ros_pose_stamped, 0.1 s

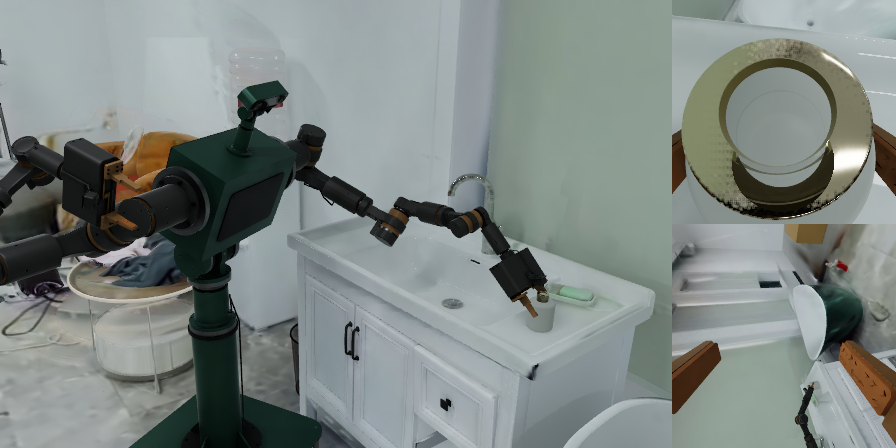R 261 -503 452, 96 0 -28, -27 2 -96, 72. L 868 247 57, 68 -19 -71, -27 -96 1, 72. Base. Camera 1107 -1296 819, -45 83 -34, 88 47 0
right_pose: {position: {x: 0.2614, y: -0.5031, z: 0.4518}, orientation: {x: -0.557, y: 0.572, z: -0.421, w: 0.430}}
right_gripper: {position: 0.0719}
left_pose: {position: {x: 0.8680, y: 0.2475, z: 0.0571}, orientation: {x: 0.916, y: -0.125, z: 0.377, w: 0.055}}
left_gripper: {position: 0.0720}
base: {forward: 0.0000, left: 0.0000, turn_left: 0.000}

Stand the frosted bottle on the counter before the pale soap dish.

right_pose: {position: {x: 0.2616, y: -0.5030, z: 0.4518}, orientation: {x: -0.557, y: 0.572, z: -0.421, w: 0.430}}
left_pose: {position: {x: 0.8654, y: 0.2451, z: 0.0604}, orientation: {x: 0.915, y: -0.129, z: 0.379, w: 0.055}}
